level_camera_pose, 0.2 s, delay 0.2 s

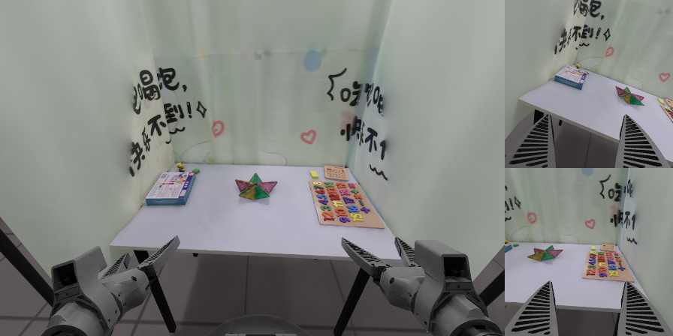R 289 404 339, 1 34 94, 100 -2 -1, 119. L -246 420 332, -2 38 93, 95 -29 14, 119. Base. Camera 584, 0 50 87, 100 0 0
R572601335501534594600498499119 L439605333498538593595471514119 B500500500

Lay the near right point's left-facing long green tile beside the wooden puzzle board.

B520506499
